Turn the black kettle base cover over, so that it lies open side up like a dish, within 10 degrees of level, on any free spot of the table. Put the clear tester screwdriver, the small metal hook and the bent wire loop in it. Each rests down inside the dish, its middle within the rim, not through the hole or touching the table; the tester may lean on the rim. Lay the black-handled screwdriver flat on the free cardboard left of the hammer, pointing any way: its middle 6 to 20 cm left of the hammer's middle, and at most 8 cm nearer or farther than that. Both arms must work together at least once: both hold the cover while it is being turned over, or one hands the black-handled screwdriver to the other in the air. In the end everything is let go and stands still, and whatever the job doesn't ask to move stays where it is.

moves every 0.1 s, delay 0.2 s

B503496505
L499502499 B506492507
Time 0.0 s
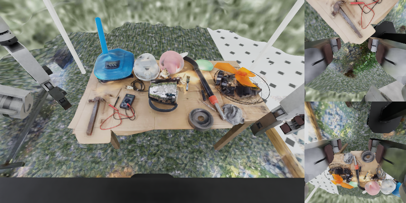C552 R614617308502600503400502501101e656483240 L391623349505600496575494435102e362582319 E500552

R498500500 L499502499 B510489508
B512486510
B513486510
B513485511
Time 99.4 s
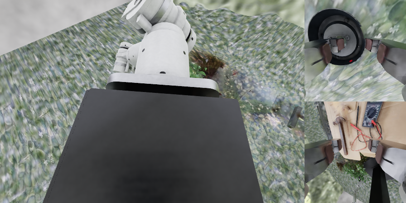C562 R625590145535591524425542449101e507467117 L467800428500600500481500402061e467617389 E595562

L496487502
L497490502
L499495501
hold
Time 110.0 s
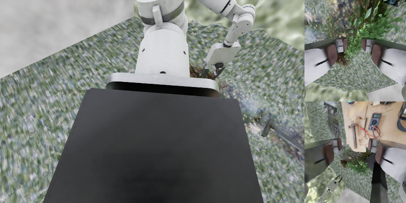C562 R623607143537590524426544450101e510468109 L607691399501600500400501497061e532559423 E595562

R498510501 L522491456501514500500
R499510500e504504489 L517493452500514500500
R499509500501500500500e504504488 L513494449500514500500
R498509501 L506495446500514500500
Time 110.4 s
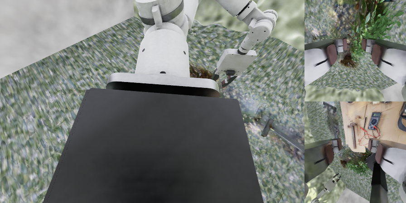C562 R622611143537590524426544449101e511469108 L616688383501600500401501516060e546554418 E595562

R498510500 L502495444500513500500
R498510501 L500496443500513500506
R498510501 L498497441500513500506
R498509500 L497497441500513500500
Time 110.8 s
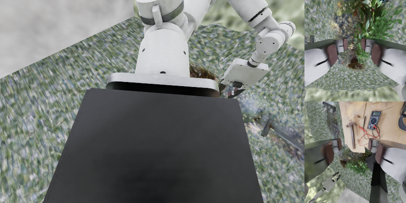C562 R622616143537590525426544450101e513471103 L619686356501600500408501538061e562552409 E595562

R498509500e503505488 L497498440500513500500
R499510501501500499500e503505487 L496499440500513500500
R499509502 L496498440500513500500
R497509500 L496497440500512500500
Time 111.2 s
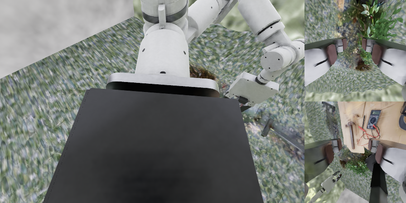C562 R621619144537589525426545449101e515472101 L618685334501600500415501553062e573554399 E595562

R498509500 L497497440500513500500
R498508500 L496497442500513500505
R499507500 L494497443500513500505
R499507500e503506489 L488497446500512500505
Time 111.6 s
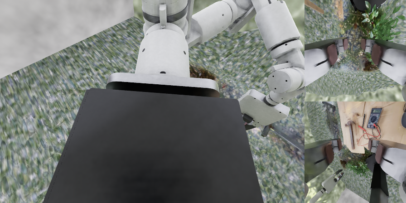C562 R621624144537589526426545450101e516474098 L615684305501600500428501570058e587553379 E595562

R498507501e503506488 L484498448500512500505
R499506501 L479498451500513500500
R499506501 L474498454500512500500
R499506500 L468499457500512500500e509506462
